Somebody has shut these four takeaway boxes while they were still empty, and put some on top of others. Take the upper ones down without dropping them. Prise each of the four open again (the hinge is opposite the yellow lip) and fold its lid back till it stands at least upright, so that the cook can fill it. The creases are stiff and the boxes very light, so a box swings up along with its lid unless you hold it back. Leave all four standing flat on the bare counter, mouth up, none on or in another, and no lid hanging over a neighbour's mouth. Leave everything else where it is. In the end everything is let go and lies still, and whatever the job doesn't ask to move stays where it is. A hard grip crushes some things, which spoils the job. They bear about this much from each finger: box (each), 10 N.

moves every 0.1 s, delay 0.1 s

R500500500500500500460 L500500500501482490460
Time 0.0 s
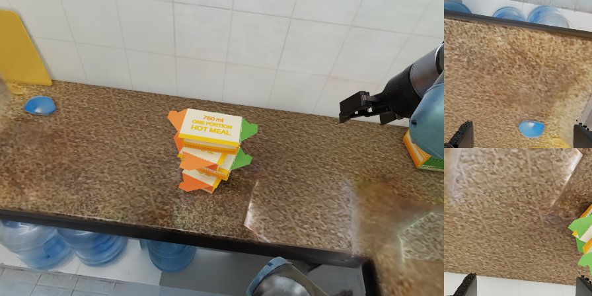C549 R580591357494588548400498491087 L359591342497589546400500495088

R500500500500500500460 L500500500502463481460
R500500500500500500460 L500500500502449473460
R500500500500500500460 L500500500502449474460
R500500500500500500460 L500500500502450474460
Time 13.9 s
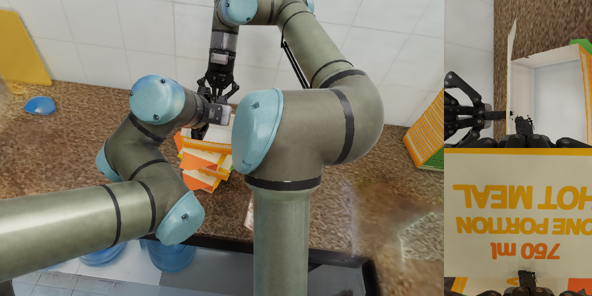C549 R506637407494588453401500513000 L504622385529569566491571430000

R549433478503509500500
R567407462504512500500
R574399446504514500500
R571402434505514500500
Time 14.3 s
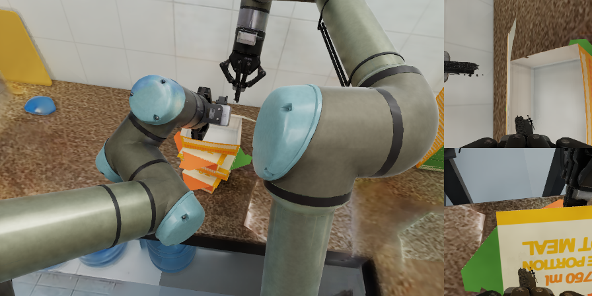C549 R527609394488590458403499526000 L504622385529569566491571430000

R560415430505514500500
R544435437504512500500
R526460456503508500500
R511482480501503500500
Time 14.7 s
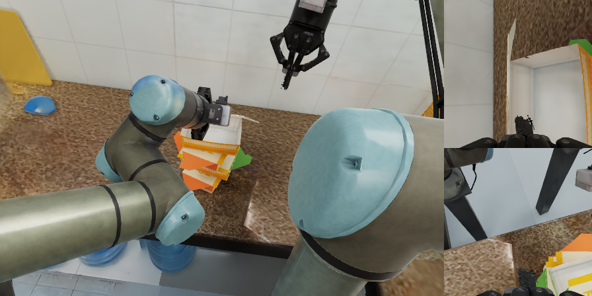C549 R544583371482592464408498540000 L504622385529569566491571430000

R503495495
hold
hold
hold
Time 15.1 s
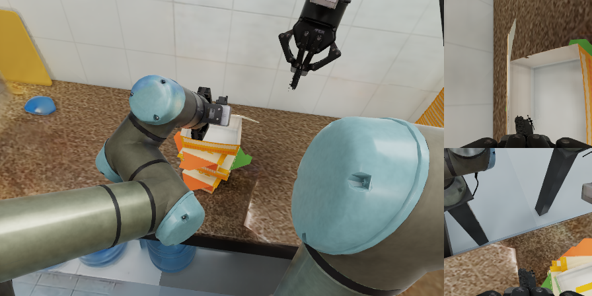C549 R545582370482592464409498540000 L504622385529569566491571430000

L499505496500498501500
L499509492500497503500
L499512489500495504500
L499511490501496505500
L499509492501496504500
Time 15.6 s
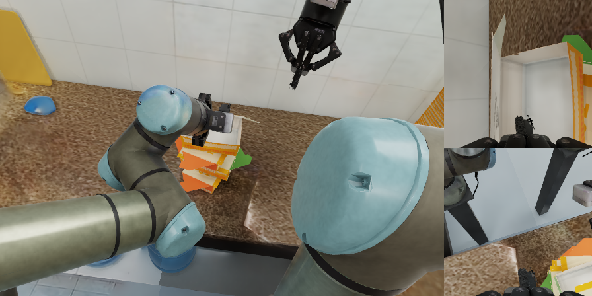C549 R545582370482592464408498540000 L503626382523570568492571430000

L499510497501496504500
L500512500500495504500
L500516502500495505500
L500514502500496505500
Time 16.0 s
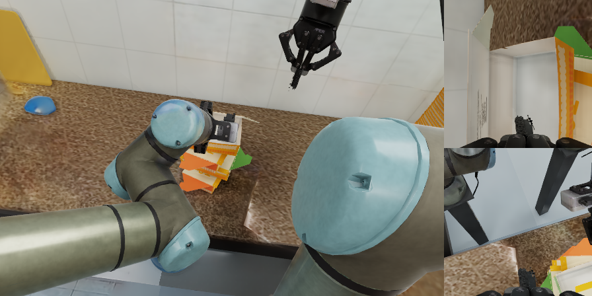C549 R545582370482592465408498540000 L503630381515571569491571430000

L501512506501497503500
L501511509501498502500
L502512512500498502500
L501512512500498502500
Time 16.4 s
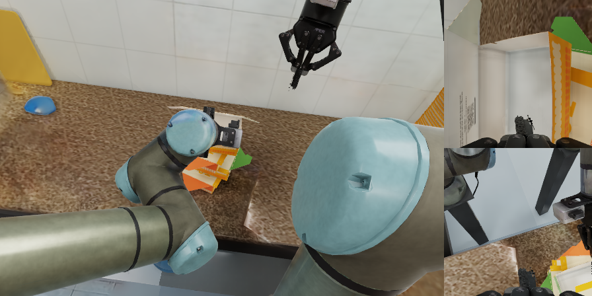C549 R545582370482592465408498540000 L503635383510571570491571430000

L501508508
L500501507
L500494507
L500493509500499500516
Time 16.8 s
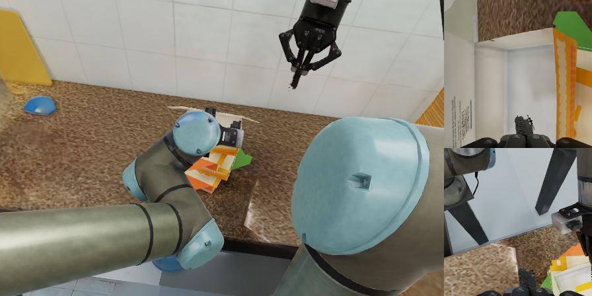C549 R545582370482592465408498540000 L504636386509571570491571430000

L500494508500499500516
L500497508497500500531
L500498507495500500518
L500502507488500501523
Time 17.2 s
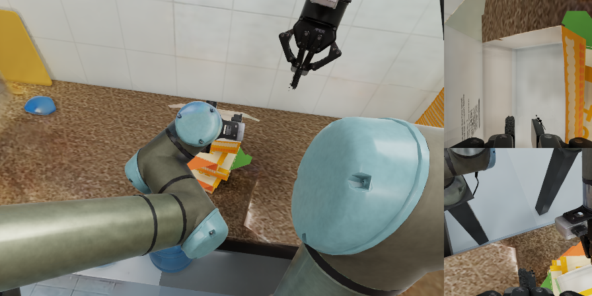C549 R545582370482592465408498540000 L504635389509573568491568428030

L500505507484500502509
L500508507481500502514
L500509506481500502507
L500509506481500502514
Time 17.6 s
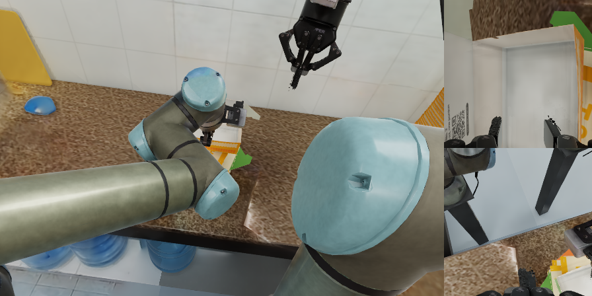C549 R545582370482592465408498540000 L504637390506586550489551414047

L500509506480500502508
L500511505481500502516
L500512505481500502509
L500513504481500502518
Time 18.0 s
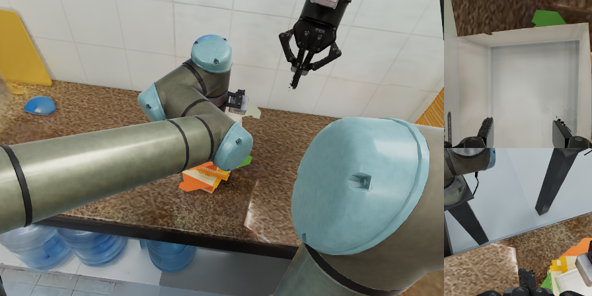C549 R545582370482592465408498540000 L505641392503596528488528405064

L500512504480500501510
L500513501481499501509
L499512500482500502500
L499508499487500502500
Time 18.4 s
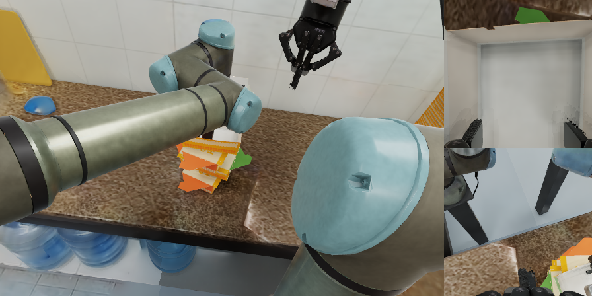C549 R545582370482592465408498540000 L505645392500600503488504401074

L499504500492500501500
L500499500498499500461
L500495501500500500461
L499476496502500500463
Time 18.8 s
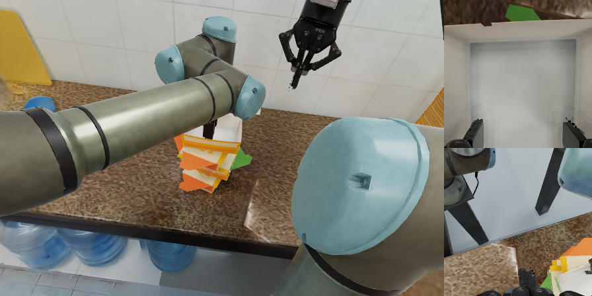C549 R545582370482592465408498540000 L504646392499600497488497401055

L499458490504500499479
L498458481506500499495
L498471476508500499500
L497482472508500500500
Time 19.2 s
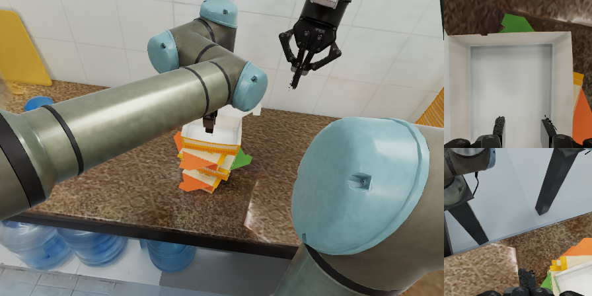C549 R545582370482592465408498540000 L504634386500600503488503401034

L498482472509500499500
L498489483505500499500
L499495493
hold
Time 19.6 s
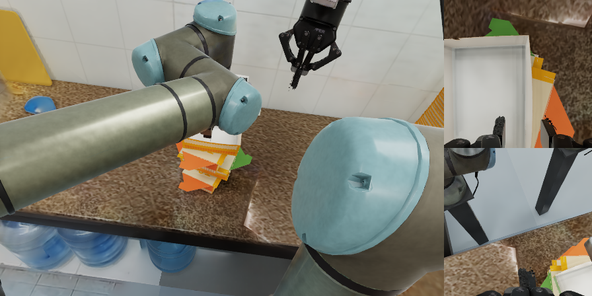C549 R545582370482592465408498540000 L503629379501599510488510401034

hold
hold
L501505501505500500500
L502511501509500499500
L503515499512500499500
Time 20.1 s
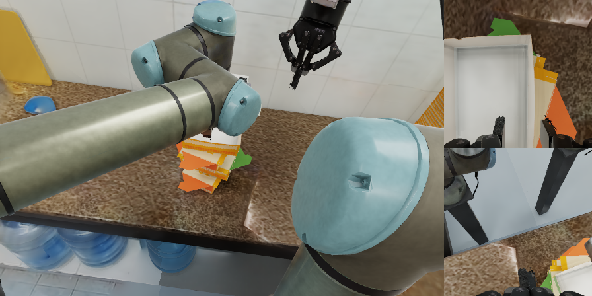C549 R545582370482592465408498540000 L503631379502599515488515402034

L503515498512500499500
L504515498513499499500
L504515498513499499500
L502514501508500499490
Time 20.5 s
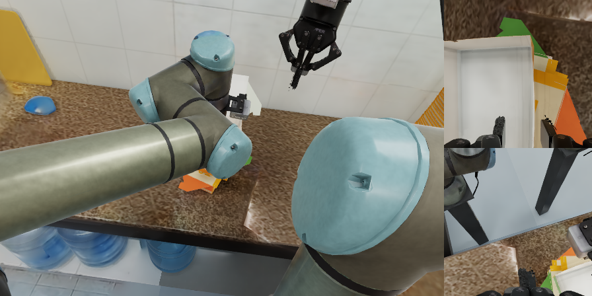C549 R545582370482592465408498540000 L504637379503595531489531406034

L501513503503500500490
L500512504500500500491
L500513503
L500512503
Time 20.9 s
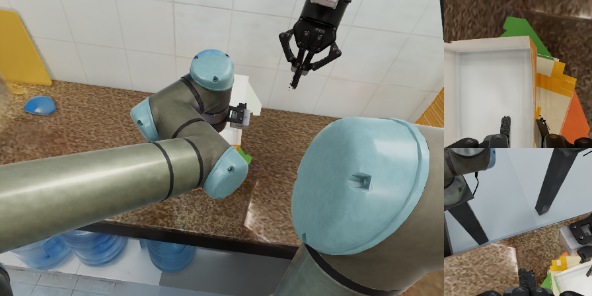C549 R545582370482592465408498540000 L505641380504594533489534406024

L500510503
L500506502500500500491
L499502501500500500491
L499501500500500500484
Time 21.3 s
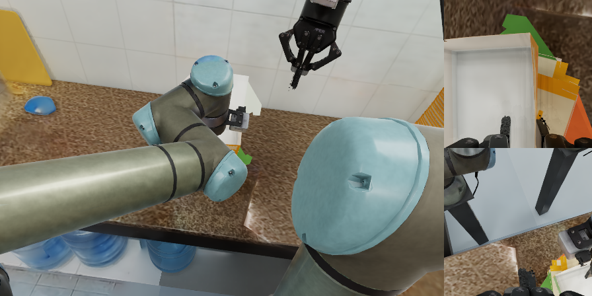C549 R545582370482592465408498540000 L505643381504594534489534406015

L499500500500500500492
L500500500500500500493
hold
L500496500
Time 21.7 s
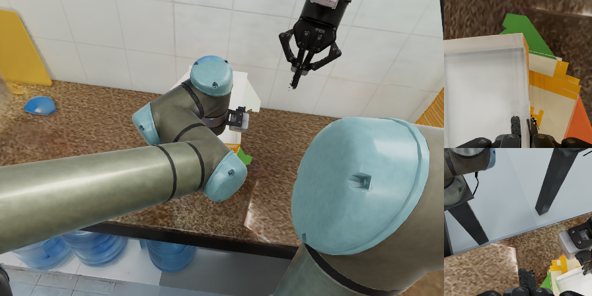C549 R545582370482592465408498540000 L505644381504594534489534406007

L500492500
L500481500
L500473500
L500479500
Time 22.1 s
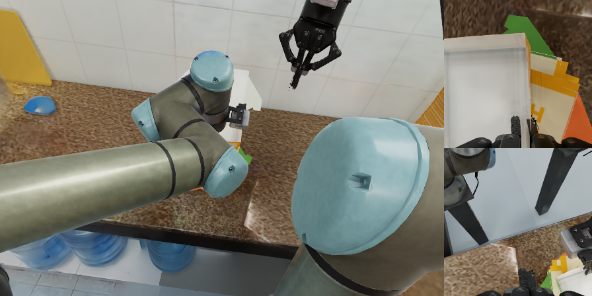C549 R545582370482592465408498540000 L505638381503594533489534406007

L500491500
hold
hold
L494500507
L477500525499500500500
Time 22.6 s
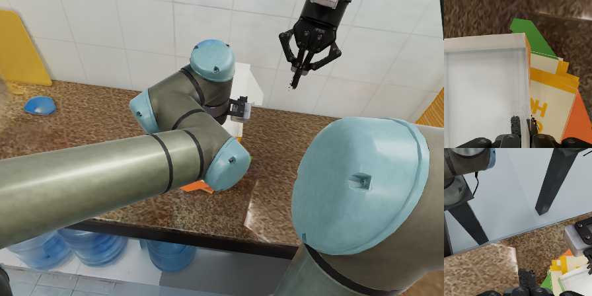C549 R545582370482592465408498540000 L504636381504594534489534406007

L453500549
L428500567
L409500575
L397500573
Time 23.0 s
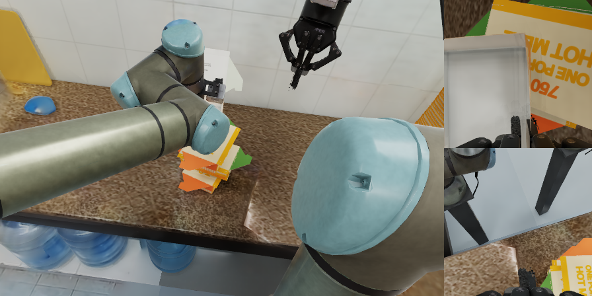C549 R545582370482592465408498540000 L482636403504594533489533406007

L397501564
L410502548500501500500
L439501530
L472501513
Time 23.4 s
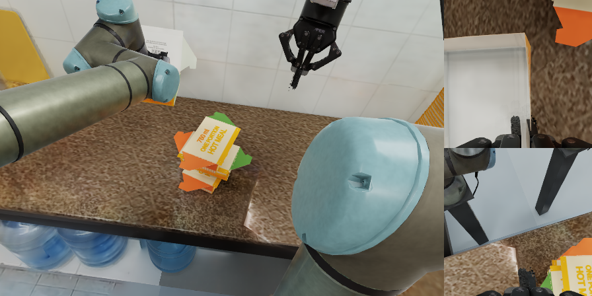C549 R545582370482592465408498540000 L449636423504594533489533406007

L493501503
hold
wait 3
L501511502
L502536505
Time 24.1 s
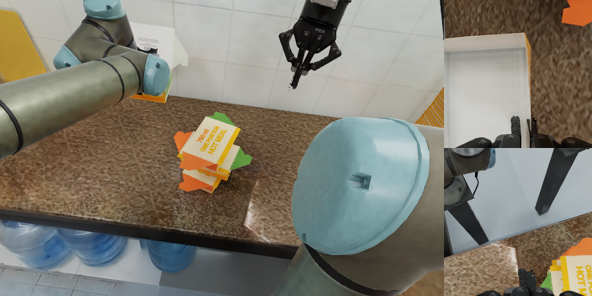C549 R545582370482592465408498540000 L448637424504594533489533406007

L503568507
L502590504
L500596498
L498583493
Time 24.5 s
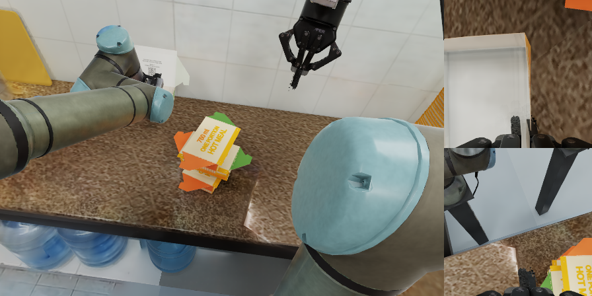C549 R545582370482592465408498540000 L448665425504594533489533406007

L498557493
L499526496
L500507499
hold
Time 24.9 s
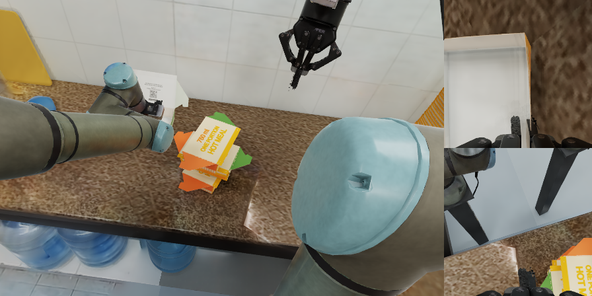C549 R545582370482592465408498540000 L448679423504594533489533406007

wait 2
L500507500
L500513500
L500515500
L500512500
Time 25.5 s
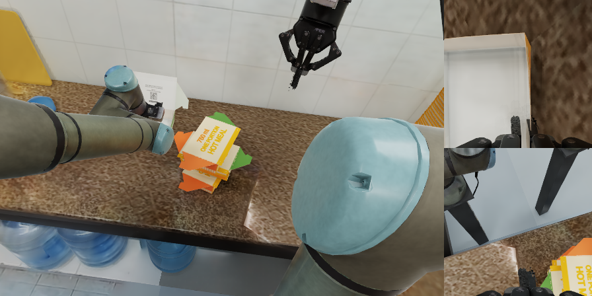C549 R545582370482592465408498540000 L448682424504594533489533406007

L500510500
L500506500
L500503500
L500501500501500500518
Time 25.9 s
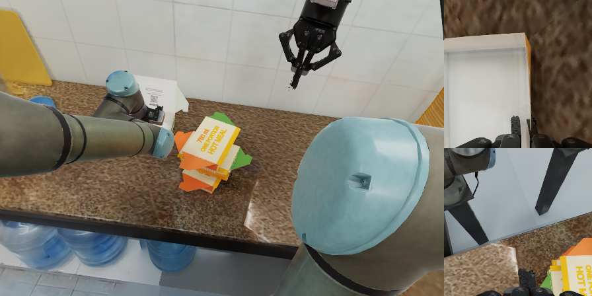C549 R545582370482592465408498540000 L448685424504594533489533406007

L500501500501500500518
L500498499500500500517
L500495498
L500473491
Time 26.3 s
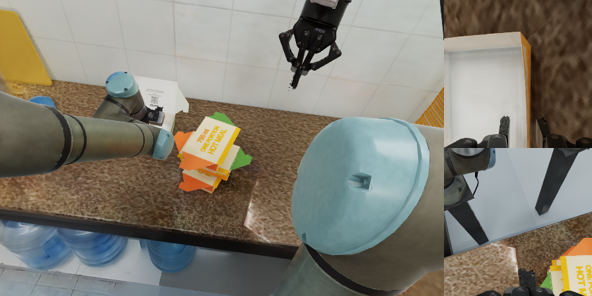C549 R545582370482592465408498540000 L447685423504595532489533406026

L499452485
L499436487501500500475
L499435495501500500475
L501457501501500500476
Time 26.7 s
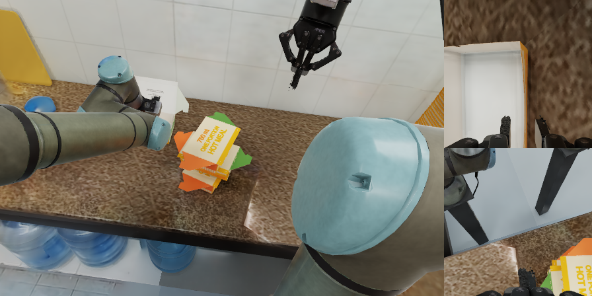C549 R545582370482592465408498540000 L447666419504594533489533406008

L501480501500500500493
hold
hold
hold
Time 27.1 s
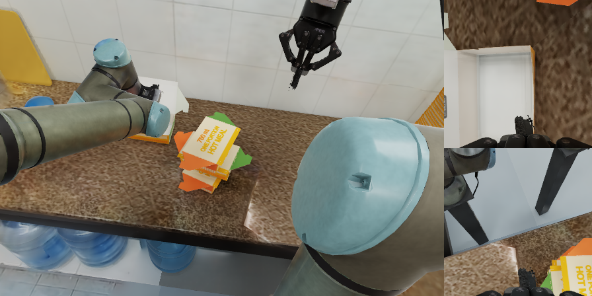C549 R545582370482592465408498540000 L447661419504595533489533406001

hold
L507499499499502498500
L525497494494506495500
L549493486487512490500
L569485477481516485500
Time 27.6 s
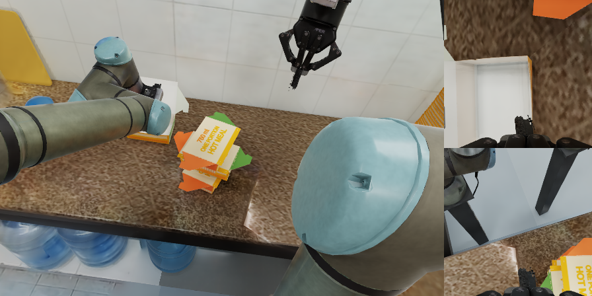C549 R545582370482592465408498540000 L455660417511596525484527405001

L579476468478518481500
L580466463478517480500
L573461463480515481500
L558463469484512484500
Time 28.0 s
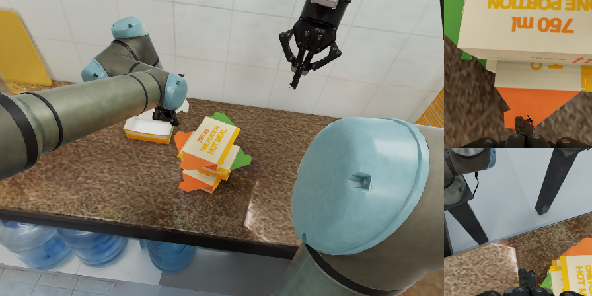C549 R545582370482592465408498540000 L483649404536593493467506406001

L537473479489508489500
L516487490495503495500
L504497498
hold
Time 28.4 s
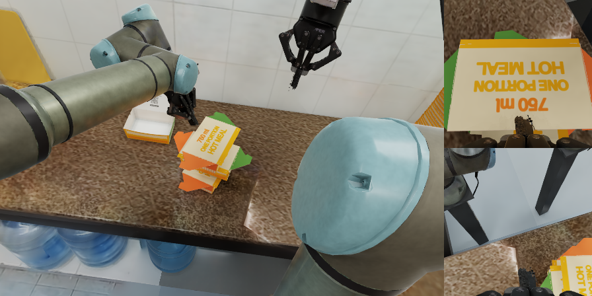C549 R545582370482592465408498540000 L492643398543588482462500408001

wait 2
R500502501501500501500
R499509505502501503500
R498519510504502505500
R497529516505503508500
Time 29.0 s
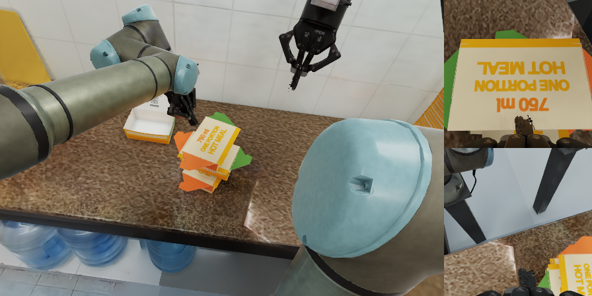C549 R545585371479592467409494541000 L492643398543588482462500408001

R497538519507503510500
R498545521509503512500
R498551520511504513500
R498554519512504514500
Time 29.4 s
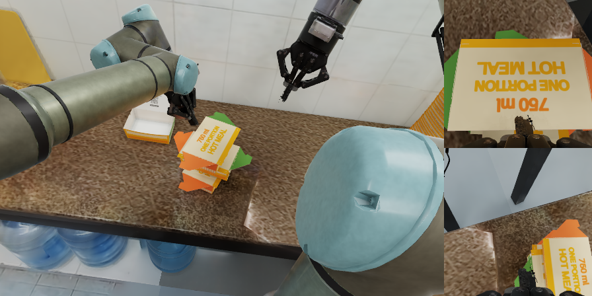C549 R544601379465591478413477543000 L492643398543588482462500408001

R498557517513504515500
R498557513514503514500
R498556508515504514500
R497552503516504513500
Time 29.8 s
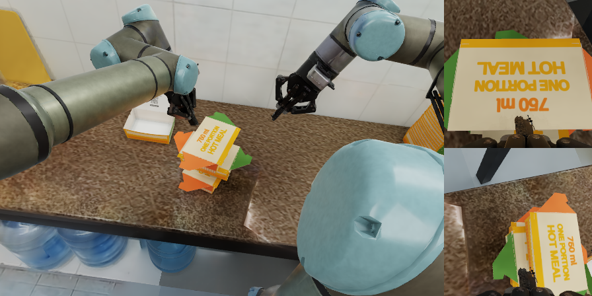C549 R544621384449586496421455541000 L492643398543588482462500408001

R496548499516503512500
R495542495516502510500
R495537493515502509500
R495531491513503508500
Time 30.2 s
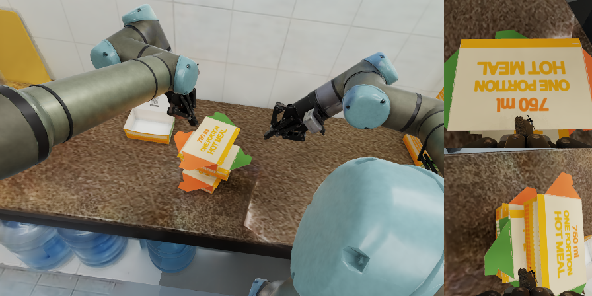C549 R542638383438577515430437533000 L492643398543588482462500408001

R495524491511502506500
R495517492508501504500
R497509495505500502500
R498504498
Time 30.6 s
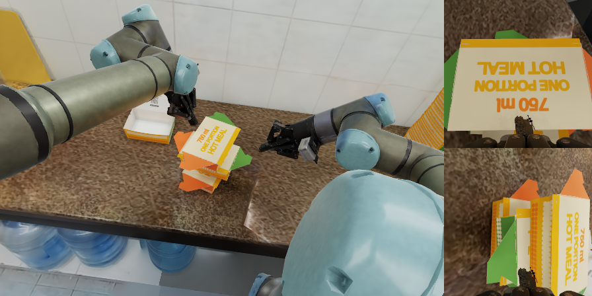C549 R541645380434571525434430526000 L492643398543588482462500408001

hold
hold
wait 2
R496504502
R485512509
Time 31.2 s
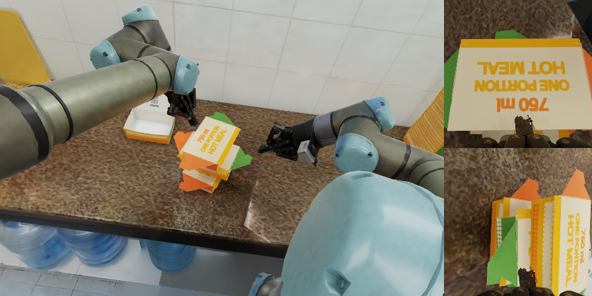C549 R540645380434571525434429526000 L492643398543588482462500408001

R470523516
R457531519
R452533516
R454529511
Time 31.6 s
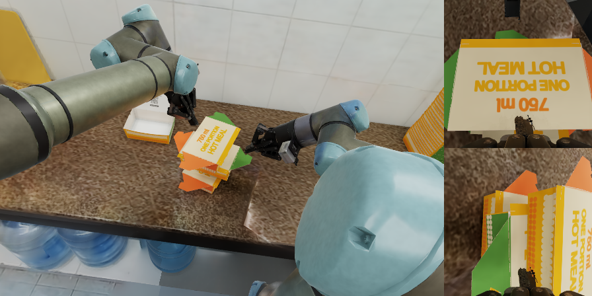C549 R527655387434571526434429526000 L492643398543588482462500408001

R467519505
R484509501
R497503500
hold
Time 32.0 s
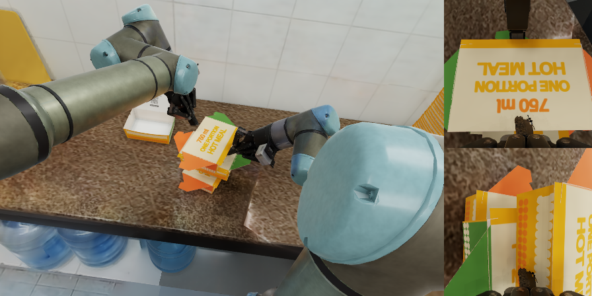C549 R519659388434571525434429526000 L492643398543588482462500408001

hold
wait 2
L500507500
L501520500500498500500
L502525500
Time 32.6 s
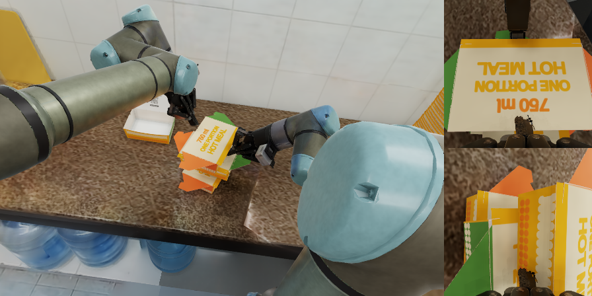C549 R519660388434571525434429526000 L492645399544588482462500408001

L501517500
L500506500
hold
hold
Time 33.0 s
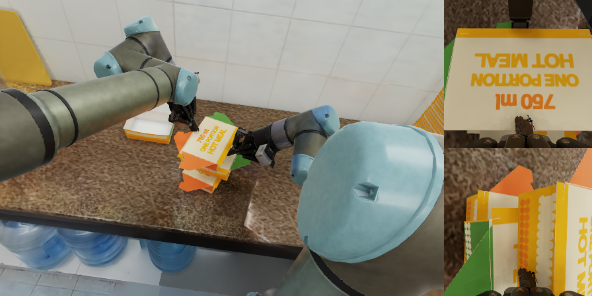C549 R519660388434571525434429526000 L493649398544588483463500407001

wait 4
L500501500
L500502500
hold
L500502500
hold
hold
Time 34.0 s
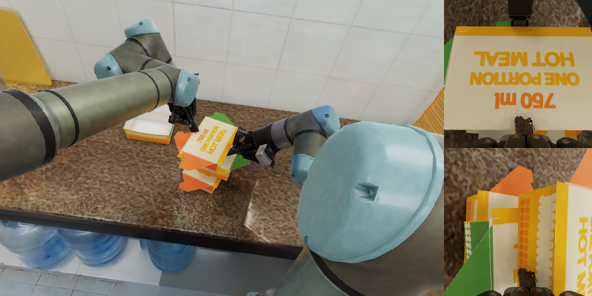C549 R519660388434571525434429526000 L493650398544588483463500407001

L500501500
hold
L500502500
hold
L500502500
hold
L500502500
L500502500
L500500500
hold
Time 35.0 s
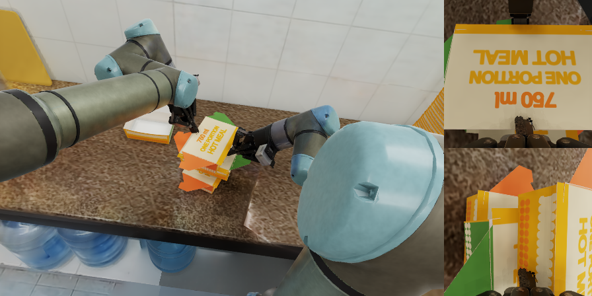C549 R519660388434571525434429526000 L493651398544588483463500407001

hold
hold
hold
L500501500
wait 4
R502495499
R504491498
R504476498
R502464499
R494459502
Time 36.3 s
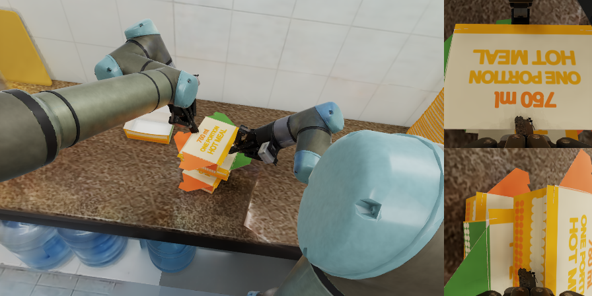C549 R520653388434571525434430526000 L493651398544588483463500407001

R488463504
R479463507
R476460508
R483473505
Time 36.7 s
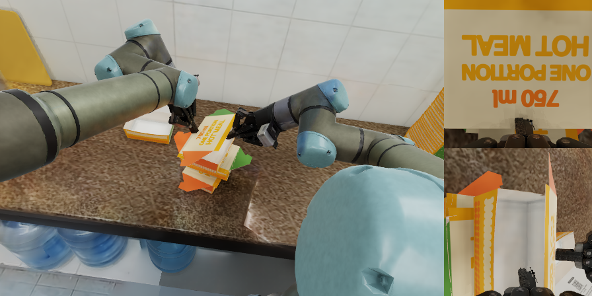C549 R515639390434571525434429526000 L493651399544588483463500407001

R492489501
hold
hold
hold
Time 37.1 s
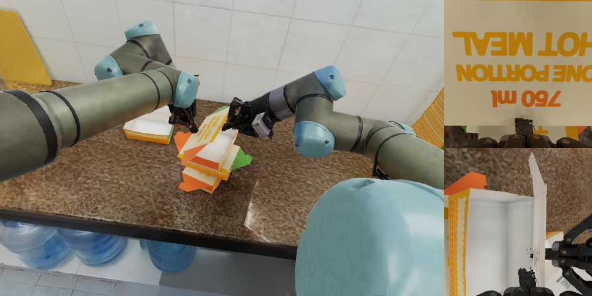C549 R513636391434571525434429526000 L493651399544588483463500407001

hold
R503504498 L497495500
R506508497 L494489500
R509510497 L492484500
R509510497 L492482501
R510510497 L492483501
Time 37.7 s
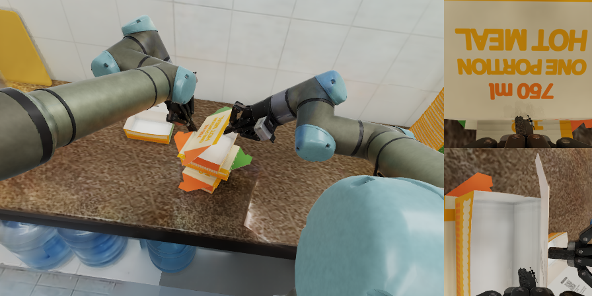C549 R515639390434571525434430526000 L490648398543588482463499407001

R506507498 L494487501
R502508500 L494489498
R499511501 L492490494
R498517500 L489489492
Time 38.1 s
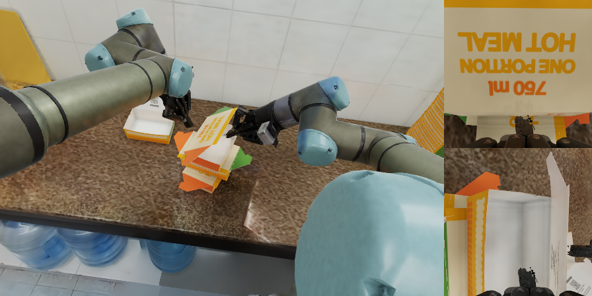C549 R517642389434571525434429526000 L488644397543588482463500407001

R498514500 L491491493
R495513501 L491491493
R492512503 L491490492
R490514503 L489489491
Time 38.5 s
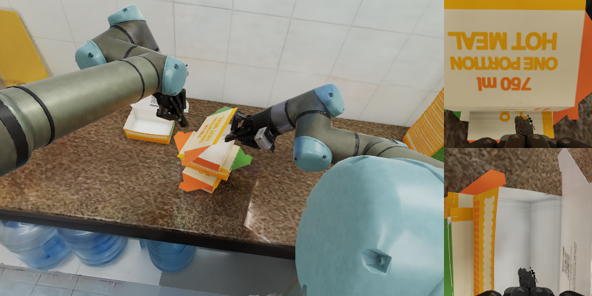C549 R515647390434571525434429526000 L484641395543588482463500407001

R490513503 L490489492
R492506502 L490490492
R492499502 L490490492
R493494502500500500515 L490490491
